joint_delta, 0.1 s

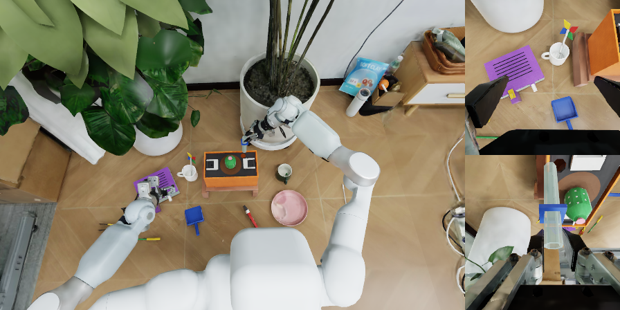R joints 25 64 -62 57 -140 20 65, 623 -9 415, 1 59 -81, -100 2 0, 22. L joints -15 10 66 -127 -103 28 -30, 422 383 391, 61 -1 -79, -2 -100 0, 100. Camera 44 59 1506, 41 0 -91, -5 -100 -2

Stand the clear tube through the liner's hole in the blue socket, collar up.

R494491501518505504492478 L500500500500500500500501
